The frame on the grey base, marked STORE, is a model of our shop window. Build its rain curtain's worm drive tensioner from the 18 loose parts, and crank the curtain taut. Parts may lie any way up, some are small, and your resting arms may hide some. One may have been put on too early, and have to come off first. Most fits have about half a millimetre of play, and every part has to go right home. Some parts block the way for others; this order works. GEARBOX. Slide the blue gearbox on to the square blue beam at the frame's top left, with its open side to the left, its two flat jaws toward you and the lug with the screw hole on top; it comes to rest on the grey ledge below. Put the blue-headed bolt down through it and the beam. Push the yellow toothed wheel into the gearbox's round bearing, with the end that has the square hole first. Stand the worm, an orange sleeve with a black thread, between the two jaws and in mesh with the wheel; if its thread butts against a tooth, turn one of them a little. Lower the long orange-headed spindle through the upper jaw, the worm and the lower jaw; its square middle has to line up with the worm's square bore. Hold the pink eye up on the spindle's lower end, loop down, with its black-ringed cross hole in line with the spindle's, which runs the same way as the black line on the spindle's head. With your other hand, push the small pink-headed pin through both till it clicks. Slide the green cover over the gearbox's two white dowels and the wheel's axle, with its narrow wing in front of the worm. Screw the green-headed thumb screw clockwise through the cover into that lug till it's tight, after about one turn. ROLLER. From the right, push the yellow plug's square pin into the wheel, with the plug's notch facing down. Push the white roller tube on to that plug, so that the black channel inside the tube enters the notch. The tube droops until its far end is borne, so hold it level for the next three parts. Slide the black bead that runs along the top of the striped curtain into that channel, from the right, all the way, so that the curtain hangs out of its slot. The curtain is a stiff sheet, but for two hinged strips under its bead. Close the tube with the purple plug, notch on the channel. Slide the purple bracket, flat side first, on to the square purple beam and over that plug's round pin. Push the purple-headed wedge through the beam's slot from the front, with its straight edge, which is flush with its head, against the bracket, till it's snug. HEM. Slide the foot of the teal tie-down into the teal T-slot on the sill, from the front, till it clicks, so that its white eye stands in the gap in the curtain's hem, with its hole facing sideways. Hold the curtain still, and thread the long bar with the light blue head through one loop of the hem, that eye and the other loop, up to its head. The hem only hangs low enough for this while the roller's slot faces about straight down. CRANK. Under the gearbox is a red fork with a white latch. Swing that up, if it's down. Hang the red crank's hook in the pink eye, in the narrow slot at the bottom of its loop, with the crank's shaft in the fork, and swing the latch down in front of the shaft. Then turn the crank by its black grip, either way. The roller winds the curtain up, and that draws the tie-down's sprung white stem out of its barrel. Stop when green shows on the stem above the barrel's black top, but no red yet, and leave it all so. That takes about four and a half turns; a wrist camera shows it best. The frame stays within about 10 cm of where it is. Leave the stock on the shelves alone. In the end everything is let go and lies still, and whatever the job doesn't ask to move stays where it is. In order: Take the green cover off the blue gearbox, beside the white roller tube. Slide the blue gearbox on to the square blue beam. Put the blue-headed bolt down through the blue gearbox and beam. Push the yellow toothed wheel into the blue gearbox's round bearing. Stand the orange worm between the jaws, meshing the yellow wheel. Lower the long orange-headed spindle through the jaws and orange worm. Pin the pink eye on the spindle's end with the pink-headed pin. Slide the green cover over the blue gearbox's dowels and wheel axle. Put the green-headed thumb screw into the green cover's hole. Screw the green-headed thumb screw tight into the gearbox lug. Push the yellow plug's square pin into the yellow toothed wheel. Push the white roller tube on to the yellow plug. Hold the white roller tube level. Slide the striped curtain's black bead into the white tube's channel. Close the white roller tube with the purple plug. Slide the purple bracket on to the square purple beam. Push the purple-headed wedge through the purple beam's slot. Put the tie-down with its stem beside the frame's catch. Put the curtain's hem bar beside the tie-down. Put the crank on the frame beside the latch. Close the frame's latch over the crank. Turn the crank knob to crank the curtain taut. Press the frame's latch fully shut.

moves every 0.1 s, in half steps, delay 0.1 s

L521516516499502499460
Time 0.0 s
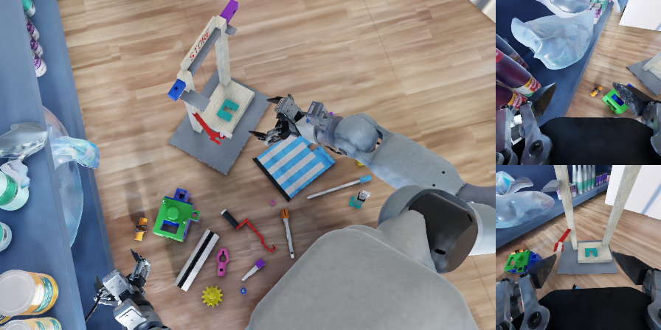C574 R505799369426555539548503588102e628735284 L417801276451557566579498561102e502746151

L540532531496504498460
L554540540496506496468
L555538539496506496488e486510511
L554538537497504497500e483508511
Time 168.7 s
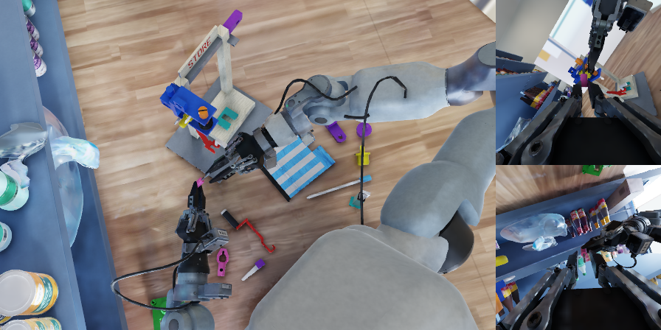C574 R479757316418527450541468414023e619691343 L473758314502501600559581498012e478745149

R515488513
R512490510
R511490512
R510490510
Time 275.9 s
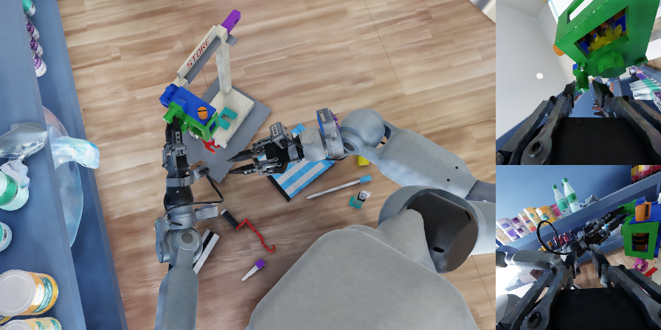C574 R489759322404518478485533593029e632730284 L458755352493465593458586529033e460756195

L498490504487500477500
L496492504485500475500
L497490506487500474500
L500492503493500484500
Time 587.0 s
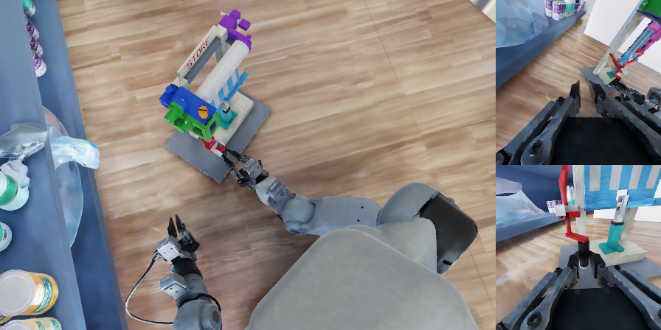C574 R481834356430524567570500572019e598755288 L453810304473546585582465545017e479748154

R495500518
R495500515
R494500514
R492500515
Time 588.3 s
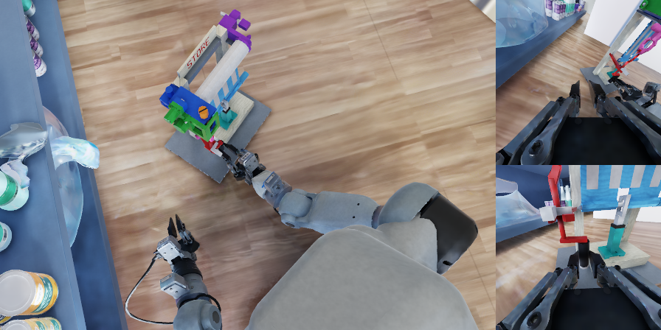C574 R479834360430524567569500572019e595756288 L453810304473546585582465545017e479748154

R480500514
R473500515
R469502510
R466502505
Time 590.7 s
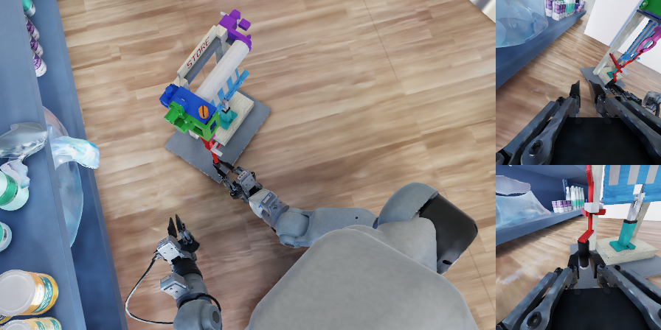C574 R478834347430524567569500573019e597755285 L453810304473546585582465545017e479748154

R524500535
R521500537
R513500540
R507500543
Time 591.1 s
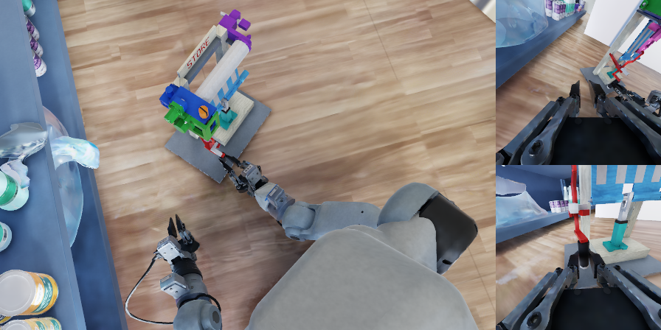C574 R481834353430525567569501572019e598755287 L453810304473546585582465545017e479748154

R497500541
R489500538e483506499
R482500533e479508498
R479500528
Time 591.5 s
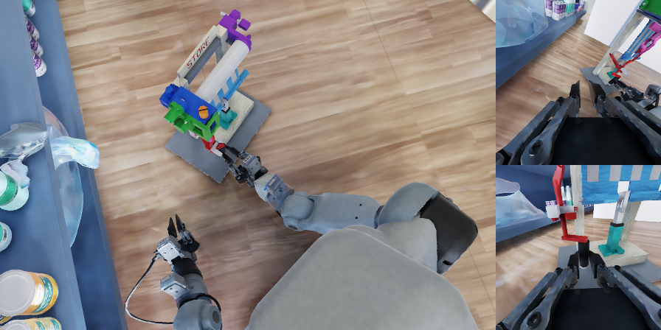C574 R480834359430524567570500572019e596755289 L453810304473546585582465545017e479748154

R474500522
R470500517
R467500509
R467502503
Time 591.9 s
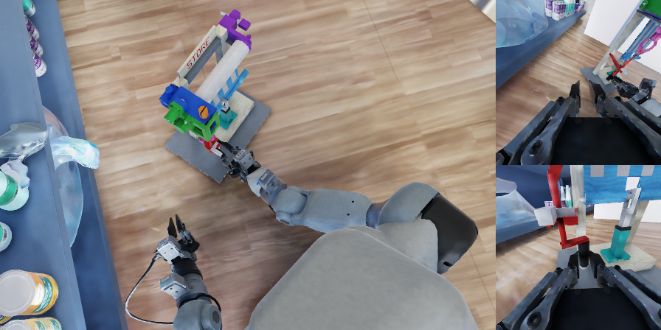C574 R474834362430524567570500572019e592757289 L453810304473546585582465545017e479748154

R469502496
R469502491
R471502484
R471502478
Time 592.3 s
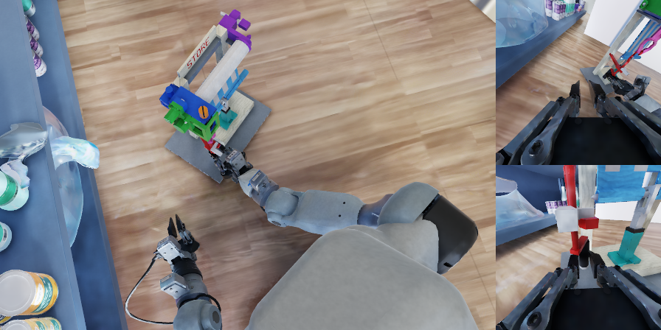C574 R469834361431524568570500571019e588758289 L453810304473546585582465545017e479748154

R475502471
R481502465
R486500459
R487500449
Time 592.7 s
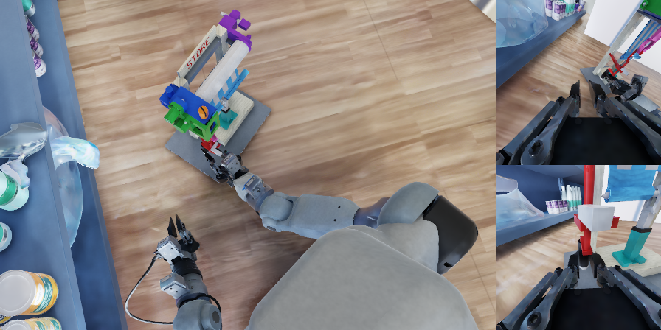C574 R468834358432525569572499570019e587759287 L453810304473546585582465545017e479748154

R490500443
R493498438500494503490e514498495
R501498434500492503490e520494495
R504500434497490503490
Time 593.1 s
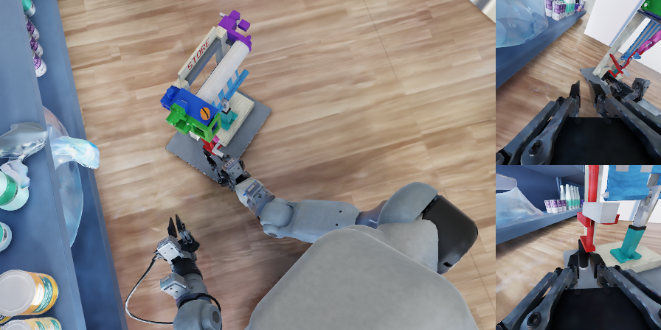C574 R469834353432524570572499570019e588758286 L453810304473546585582465545017e479748154

R518502452499494501490
R528504463
R537506487
R544506500
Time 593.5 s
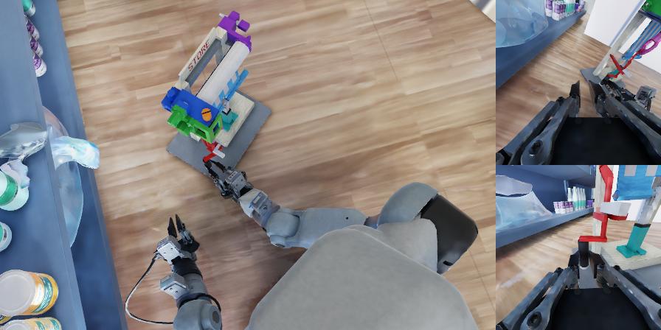C574 R472833346429523567569500573018e593757285 L453810304473546585582465545017e479748154

R543506514
R547506524
R546506537499506499490
R545506548500508497490
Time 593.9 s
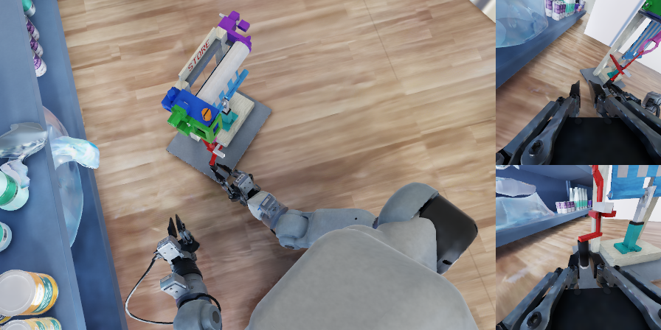C574 R476834344428524565567501574019e597756285 L453810304473546585582465545017e479748154

R538504558500508497490
R538502566500510497490
R533500576503510497490
R531500586503512497490
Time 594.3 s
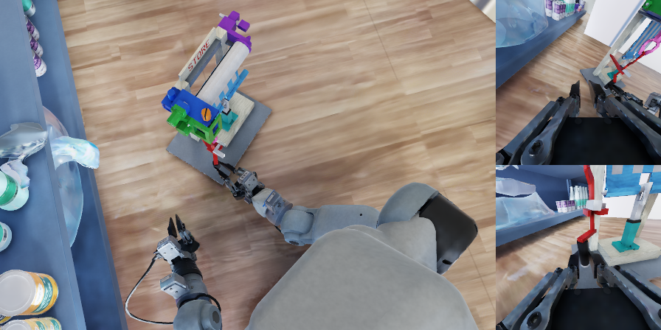C574 R477834345426524562565502576019e598755286 L453810304473546585582465545017e479748154

R527500596503514497490e488504508
R522500605504516496490e481506509
R516500614504518499490
R513498619504516499490
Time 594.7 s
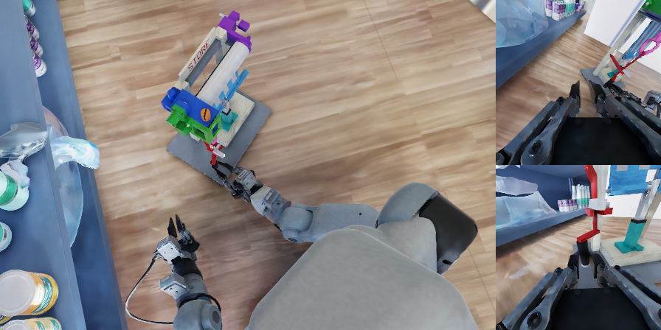C574 R475834346425525561563503577019e597755286 L453810304473546585582465545017e479748154

R520498618506518497490
R526498615506520497490
R538498599504522496490
R532500575503516497490
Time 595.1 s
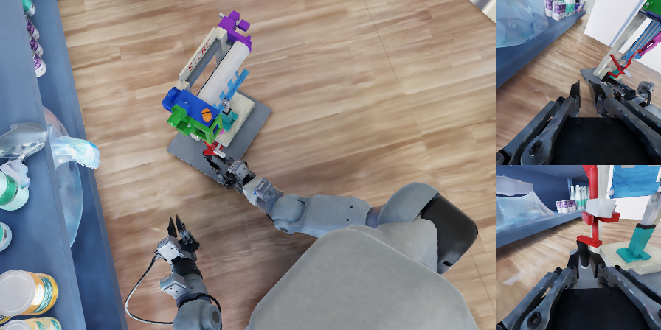C574 R474833360429524567569501573019e593757288 L453810304473546585582465545017e479748154

R504506521
R495506515
R494506517
R495506518
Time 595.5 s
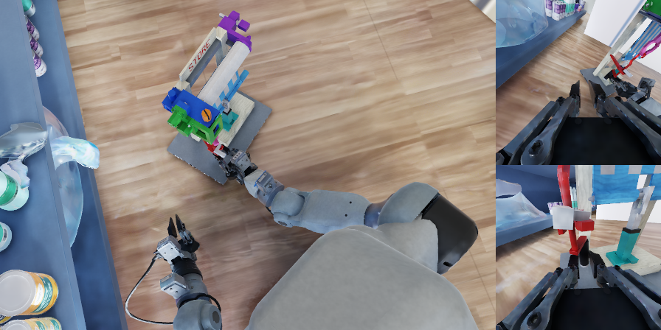C574 R472833360429523566568501573019e592757289 L453810304473546585582465545017e479748154

R501506521
R504506521
R505506523
R505506523
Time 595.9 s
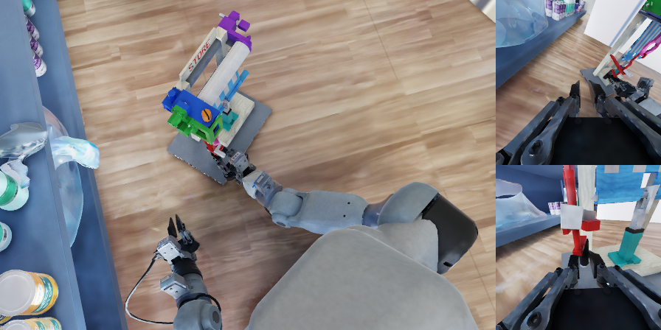C574 R472834360429523566568501573018e591757289 L453810304473546585582465545017e479748154

R506506521
R506506521
R506504521
R506504521
R506504521
R506504521
R506506521
R506504521
R506504521
R505504517
R507504513500502497490
R505504509
R505504506500498497490
R506504500
R506502497500498497490
R504504496
R503504497
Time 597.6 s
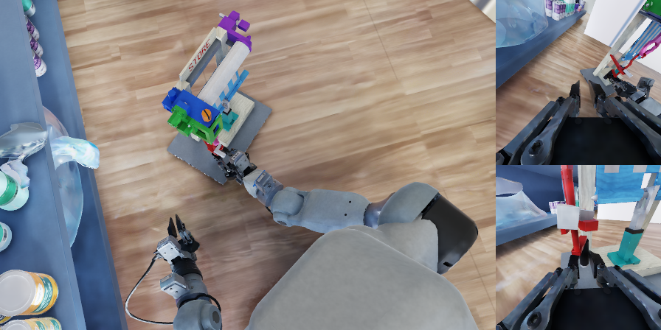C574 R472834360428524565567500574018e592757290 L453810304473546585582465545017e479748154

R502502496
R502502496
R502504496
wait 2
R500502500500500500514
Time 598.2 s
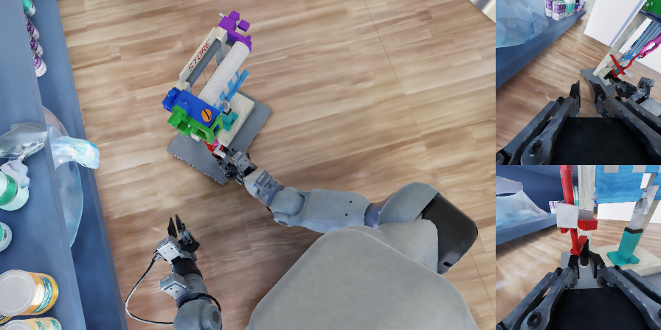C574 R473834360428524565567500574018e592757290 L453810304473546585582465545017e479748154

R500502500500500500509
R496502501500500500507
R489498505
R489498505
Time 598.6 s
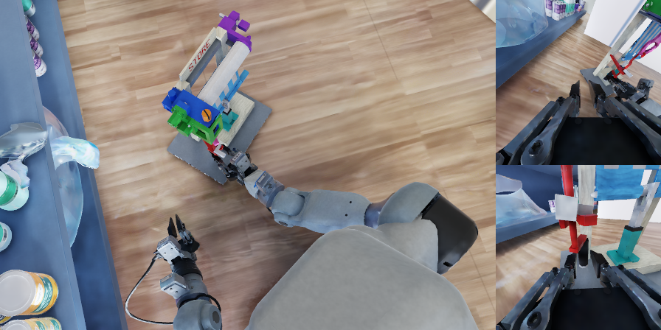C574 R473835359428525565567500574027e592757290 L453810304473546585582465545017e479748154

R493496504
R497496503
R497496503
R497496503
R497496503
R497496503
R497496503
hold
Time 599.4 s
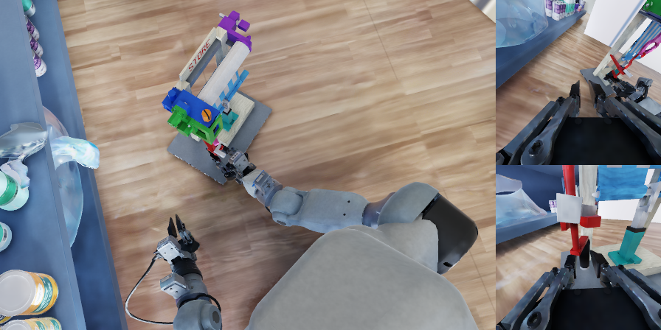C574 R472834360428524565567500574027e591757290 L453810304473546585582465545017e479748154

hold
hold
hold
R501500501500500500473
R500500500500500500473
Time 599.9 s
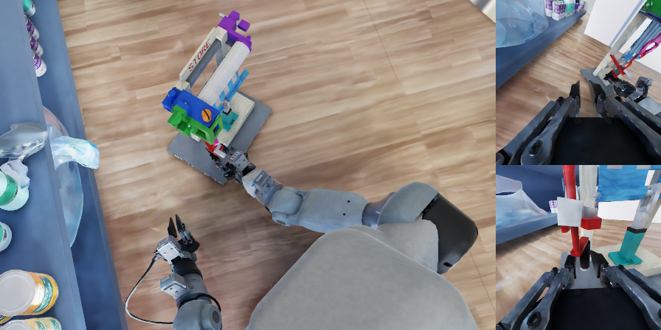C574 R471834360428524565567500574018e591757290 L453810304473546585582465545017e479748154

R500500500500500500482
R500500500500500500482
R500500500500500500482
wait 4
R495500494
R489500488
R484500483
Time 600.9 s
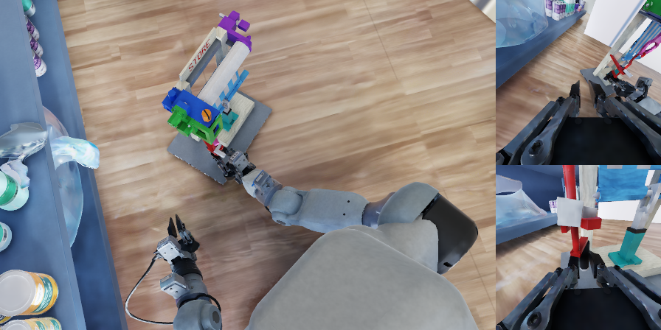C574 R471834360428524565567500574018e591757290 L453810304473546585582465545017e479748154

R482500478
R489502483
R493502484
R494502481
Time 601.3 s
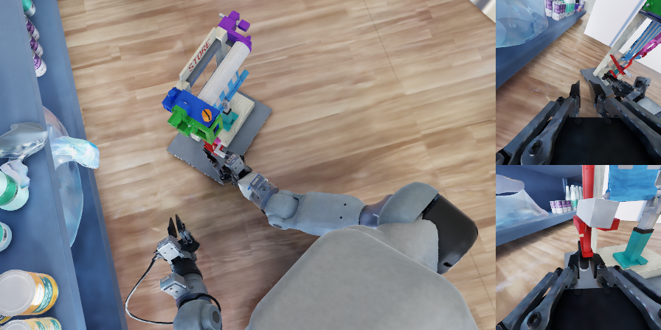C574 R469834358429524566568500574018e589758289 L453810304473546585582465545017e479748154

R492502477
R492502474
R492502471
R494502470
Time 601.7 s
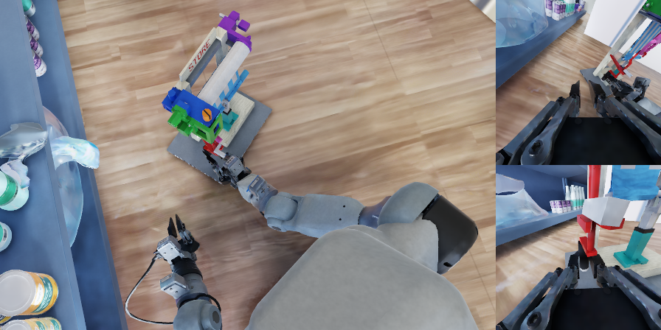C574 R469834357429524566568499573019e589758288 L453810304473546585582465545017e479748154

R492502471
R492500474
R496500481
R498500486
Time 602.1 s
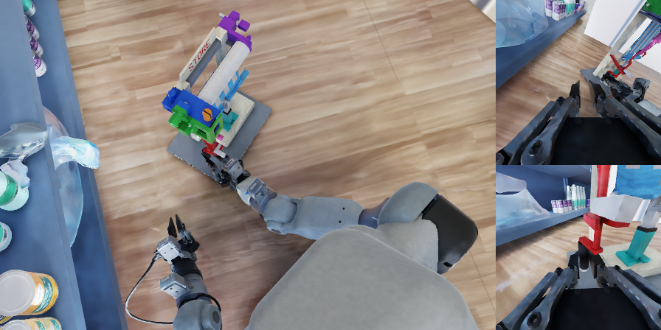C574 R468834355429524566568499573019e589758287 L453810304473546585582465545017e479748154

R498500486
R498502486
R498502486
R498500486
R498500486
R498500486
R498502486
R498500486
R498500486
R498500489 L498496530503508506536
R497500491 L495492559505516511536
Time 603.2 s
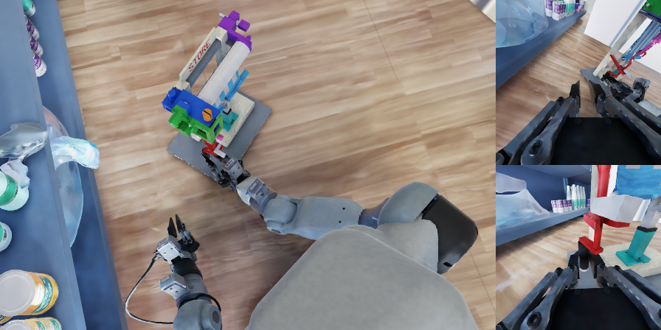C574 R468834355429524566568499573019e589758287 L453810306475545586583465543026e478749156

R496500493 L493490572507520513526
R497500494 L498492574507520513508
R499500499 L498494574507520513500
R499500501 L500492576507520513500
